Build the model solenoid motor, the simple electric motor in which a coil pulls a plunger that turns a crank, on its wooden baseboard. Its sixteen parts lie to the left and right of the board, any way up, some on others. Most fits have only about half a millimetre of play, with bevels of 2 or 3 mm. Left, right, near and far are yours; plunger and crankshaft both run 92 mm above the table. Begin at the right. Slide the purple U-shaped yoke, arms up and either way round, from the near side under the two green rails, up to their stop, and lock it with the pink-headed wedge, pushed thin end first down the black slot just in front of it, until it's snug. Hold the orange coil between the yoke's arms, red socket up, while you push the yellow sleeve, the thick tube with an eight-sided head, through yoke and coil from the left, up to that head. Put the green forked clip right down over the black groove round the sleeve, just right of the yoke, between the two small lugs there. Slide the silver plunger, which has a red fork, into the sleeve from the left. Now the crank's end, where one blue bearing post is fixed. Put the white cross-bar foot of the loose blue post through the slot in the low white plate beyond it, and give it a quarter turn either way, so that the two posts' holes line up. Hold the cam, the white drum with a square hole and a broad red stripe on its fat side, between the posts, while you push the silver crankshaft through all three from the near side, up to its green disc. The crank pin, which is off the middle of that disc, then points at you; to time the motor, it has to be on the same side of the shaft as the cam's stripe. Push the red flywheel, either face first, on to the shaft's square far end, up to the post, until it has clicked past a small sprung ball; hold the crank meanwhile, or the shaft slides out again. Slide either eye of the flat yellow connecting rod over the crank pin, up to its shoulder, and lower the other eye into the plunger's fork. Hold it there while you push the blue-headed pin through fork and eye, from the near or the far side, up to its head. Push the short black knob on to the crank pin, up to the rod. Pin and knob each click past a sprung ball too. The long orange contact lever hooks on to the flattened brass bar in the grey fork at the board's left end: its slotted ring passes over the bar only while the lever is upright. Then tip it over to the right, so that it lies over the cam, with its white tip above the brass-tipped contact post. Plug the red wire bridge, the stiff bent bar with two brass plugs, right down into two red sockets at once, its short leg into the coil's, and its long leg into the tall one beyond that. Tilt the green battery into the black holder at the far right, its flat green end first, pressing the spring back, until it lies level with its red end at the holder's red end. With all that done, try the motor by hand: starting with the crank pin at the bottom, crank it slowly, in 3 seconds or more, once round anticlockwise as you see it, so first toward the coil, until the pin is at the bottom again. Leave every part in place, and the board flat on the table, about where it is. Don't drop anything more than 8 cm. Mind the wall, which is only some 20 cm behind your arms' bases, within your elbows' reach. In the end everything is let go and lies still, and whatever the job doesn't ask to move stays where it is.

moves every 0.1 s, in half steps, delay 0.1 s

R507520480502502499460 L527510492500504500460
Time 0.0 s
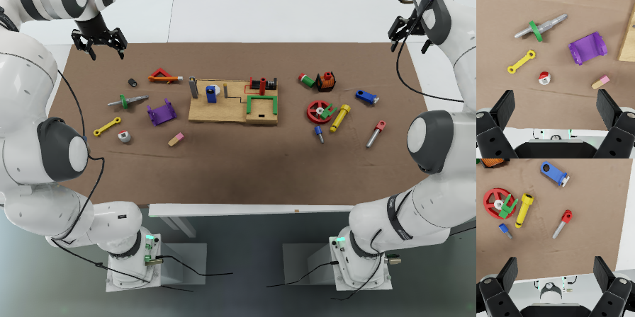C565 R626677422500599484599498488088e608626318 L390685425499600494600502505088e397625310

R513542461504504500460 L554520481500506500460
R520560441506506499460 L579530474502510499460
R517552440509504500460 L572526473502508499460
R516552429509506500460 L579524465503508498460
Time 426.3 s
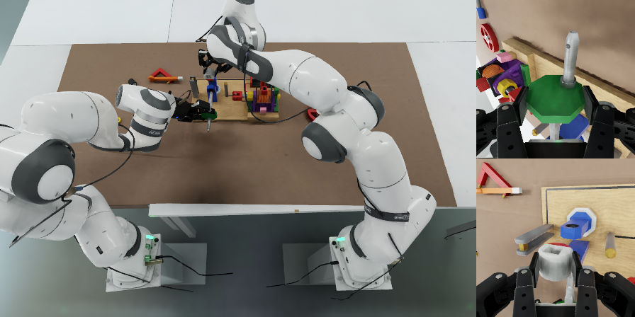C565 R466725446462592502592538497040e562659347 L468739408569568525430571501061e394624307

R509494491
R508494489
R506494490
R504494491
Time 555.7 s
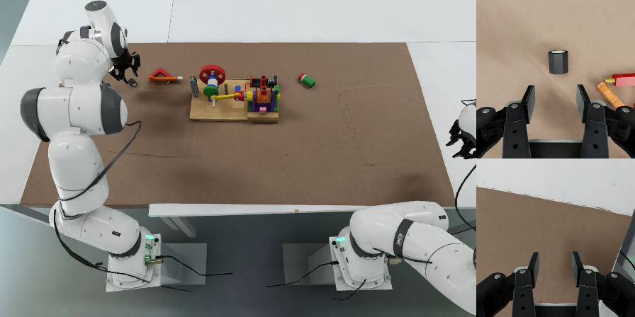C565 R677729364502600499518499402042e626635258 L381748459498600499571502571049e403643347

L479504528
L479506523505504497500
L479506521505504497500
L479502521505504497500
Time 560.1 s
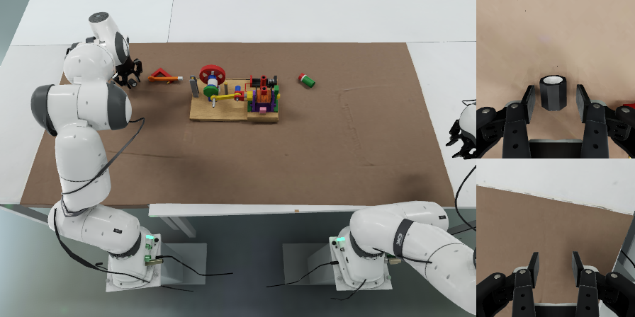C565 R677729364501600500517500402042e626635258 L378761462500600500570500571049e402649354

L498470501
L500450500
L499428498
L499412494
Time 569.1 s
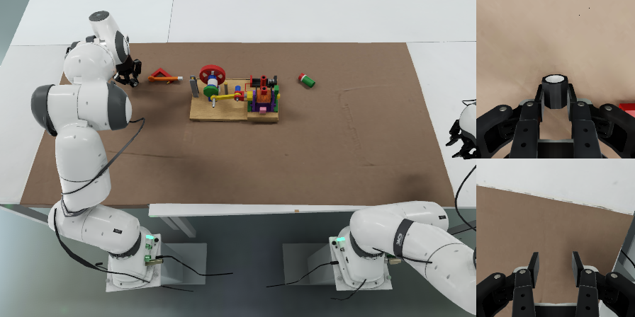C565 R677729364501600500517500402042e626635258 L379760462500600500568500574026e403649354

L497500502
hold
hold
hold
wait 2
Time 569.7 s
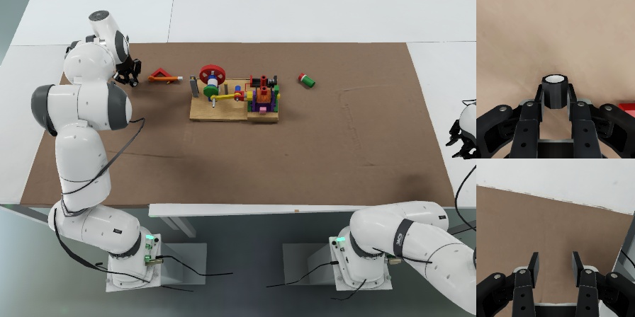C565 R677729364501600500517500402042e626635258 L379760463500600500568500574026e403649354

hold
L503476498
L509450495
L532438480
L555432463
L574432447
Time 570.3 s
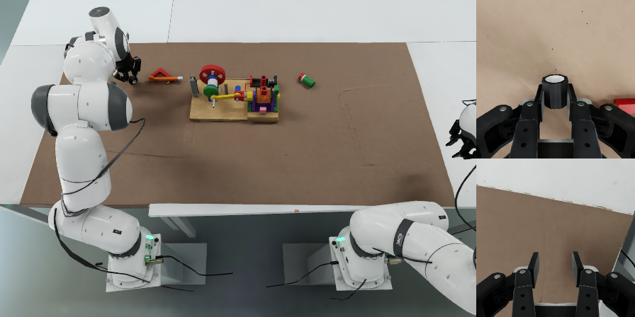C565 R677729364501600500517500402042e626635258 L380756463498600499569501572026e403648353

L560450448501494497490
L562460435500500496490
L565466427500506496490
L573466421500510496490
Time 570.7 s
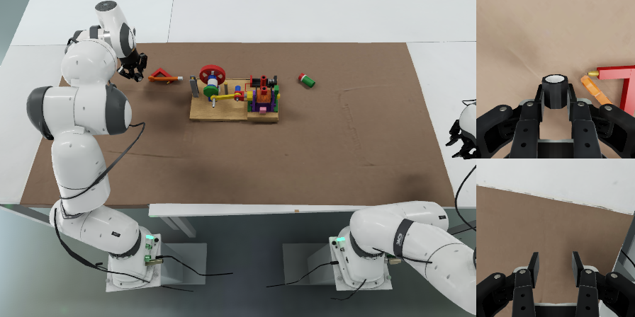C565 R677729364501600500517500402042e626635258 L389749460498600500571502571026e406643347

L561470432502506495490
L566470429502510495490
L569472427503516496490
L581472423503522496490
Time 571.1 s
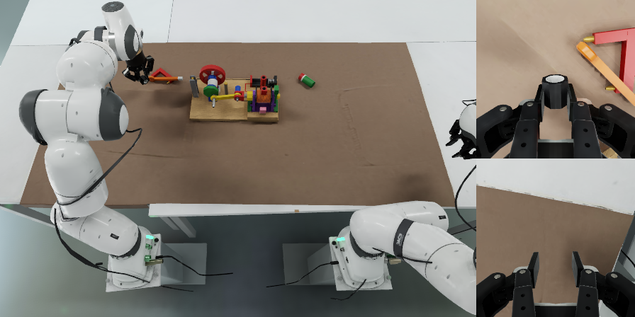C565 R677729364501600500517500402042e626635258 L397745453498600499576502565026e406639341

L567476435504518495490
L571476435504520495490
L572476432504522495490
L581476427504526495490
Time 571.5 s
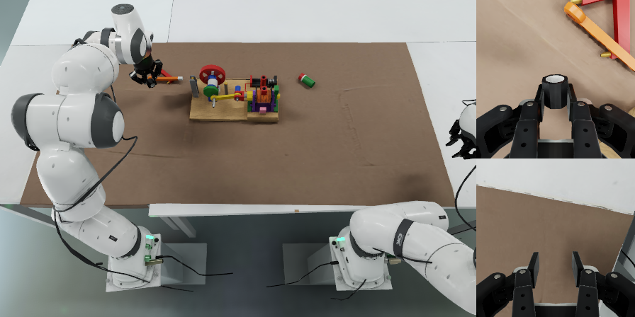C565 R677729364501600500517500402042e626635258 L406743446497600498582503558026e407635335

L566480438505520493490
L568480437505522493490
L569480434504524495490
L579478428504528495490
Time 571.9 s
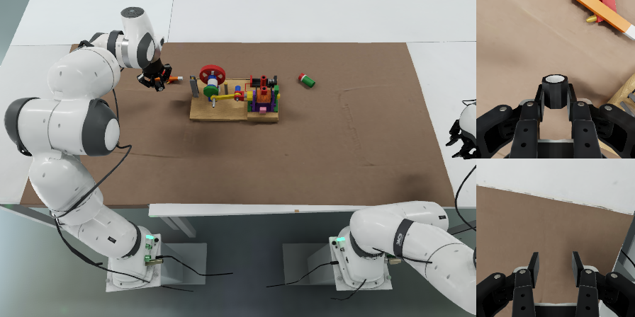C565 R677729364501600500517500402042e626635258 L416741440498600498587503548026e406632330

L566480438504522495490
L568480437506522494490
L569482434506524494490
L577482429504528495490
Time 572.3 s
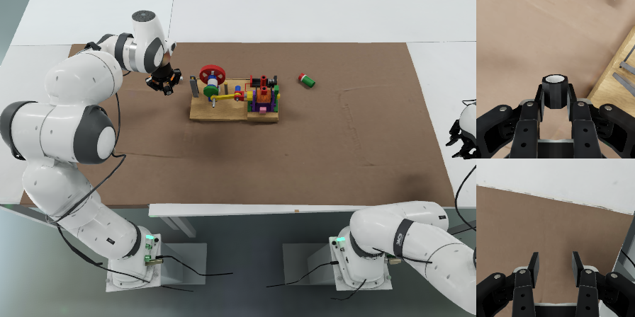C565 R677729364501600500517500402042e626635258 L425739435498600498592503540026e406630326

L563484440504522495490
L567484440504524495490
L570484436504526495490
L578484431504530495490
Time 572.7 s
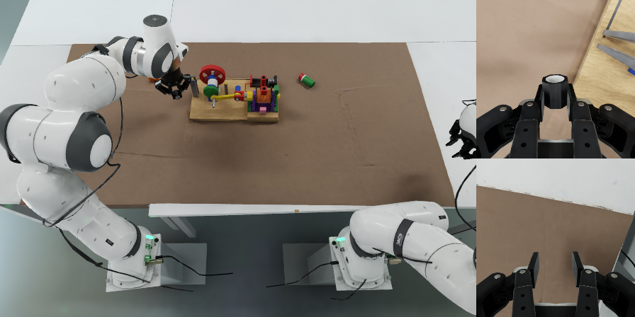C565 R677729364501600500517500402042e626635258 L436738428498600498596503527026e406629322

L563484440504522495490
L564484439504524495490
L566486438504526495490
L576488435504530495490
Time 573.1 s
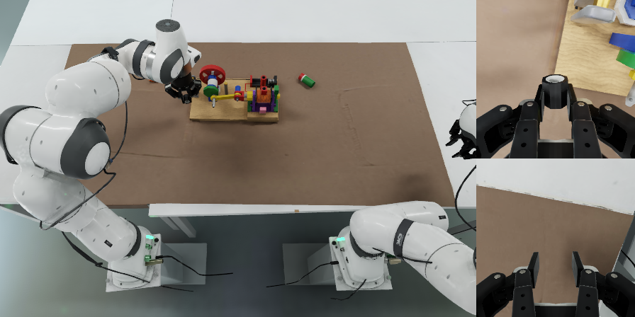C565 R677729364501600500517500402042e626635258 L446737422498600498599502515026e407628319

L560488444504524495490
L563490444504520495490
L566492445504516495490
L565494448505514497490
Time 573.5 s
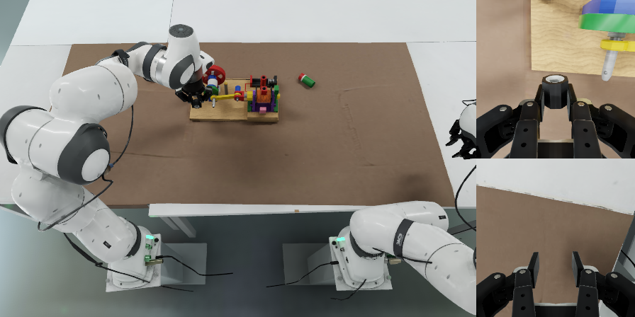C565 R677729364501600500517500402042e626635258 L456737416498600497600502504026e408627318

L569498450505510497490
L565500457505506497490
L557504466505500497490
L540512482505498497490
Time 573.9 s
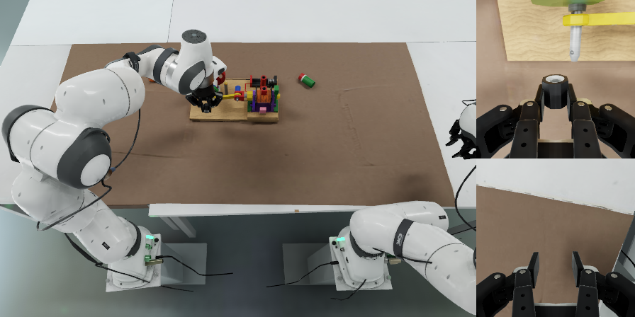C565 R677729364501600500517500402042e626635258 L465737412498600498600502498026e409627317

L528520496505496497490
L521524504505496497490
L517524506503496498490
L516520507
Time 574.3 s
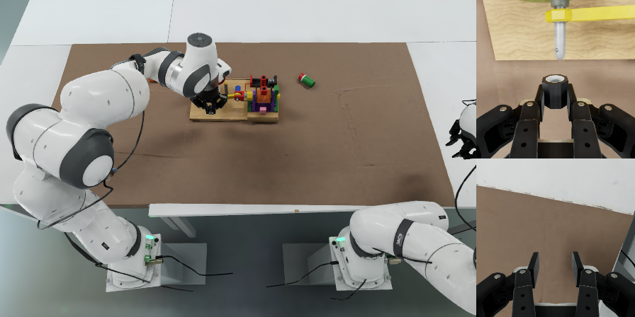C565 R677729364501600500517500402042e626635258 L469739411499600499600501497026e411628317

L515516510
L516512512503496496490
L515512515503496496490
L512510514503496496490
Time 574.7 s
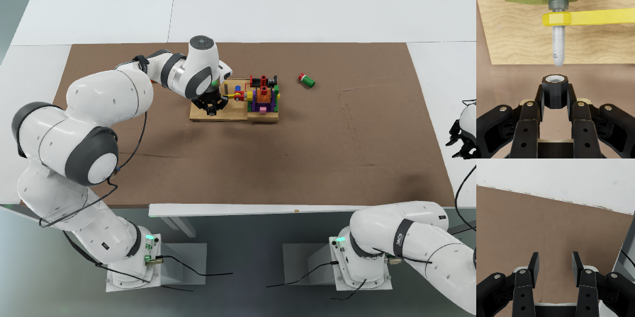C565 R677729364501600500517500402042e626635258 L469742412498600499600502497026e412629319

L511506512503496496490
L512502509503496496490
L511500508503496496490
L512498505503496496490
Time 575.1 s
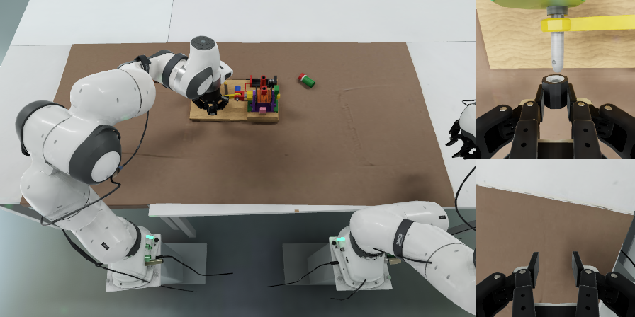C565 R677729364501600500517500402042e626635258 L470743413498600499600502497026e413629320

L511498503502496495490
L510498501502496495490
L509500500
L507500496
